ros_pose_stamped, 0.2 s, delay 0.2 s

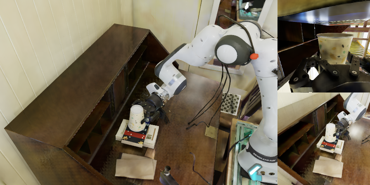R 573 73 125, 35 94 -2, -94 35 0, 76. Camera 315 693 901, 27 -69 -67, -93 -37 0
pose: {position: {x: 0.5734, y: 0.0726, z: 0.1250}, orientation: {x: -0.406, y: 0.587, z: 0.401, w: 0.575}}
gripper: {position: 0.0758}

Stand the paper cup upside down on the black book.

pose: {position: {x: 0.5719, y: 0.0742, z: 0.1077}, orientation: {x: -0.406, y: 0.586, z: 0.402, w: 0.575}}
gripper: {position: 0.0756}
